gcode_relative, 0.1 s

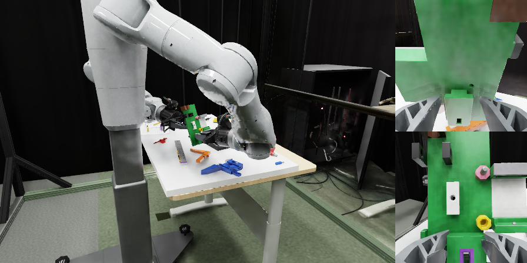R 261 -22 97, -42 90 -13, 90 43 0, 36. L 239 22 115, 42 -90 -12, -91 -42 0, 41. Camera -75 -883 422, 33 89 -32, 94 -35 0

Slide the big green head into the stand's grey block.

T1 G91 G1 X0.0 Y0.0 Z0.0 A0.0 B0.0 C0.0 S0.0
T2 G91 G1 X-3.1 Y6.5 Z1.3 A0.0 B0.0 C0.0 S40.6
